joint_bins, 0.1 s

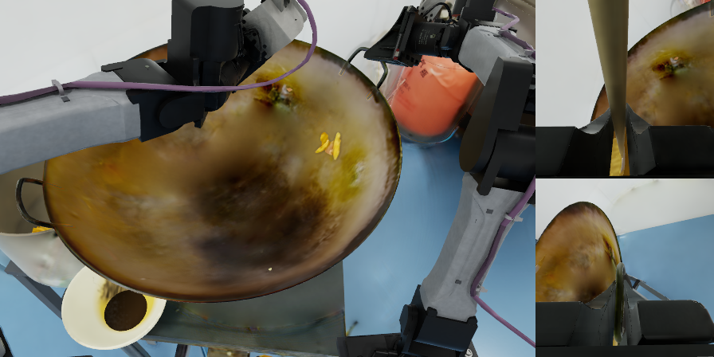R joints -16 115 99 -16 -52 8, 531 -325 993, 73 60 -32, 39 -75 -53, 8. L joints -53 103 91 0 -34 37, 405 -41 1085, 93 -32 -16, -34 -66 -67, 12. Camera -142 -40 1418, 63 -8 -77, -8 -100 4

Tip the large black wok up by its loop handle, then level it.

128 129 128 128 128 128 0 125 130 126 129 129 131 0
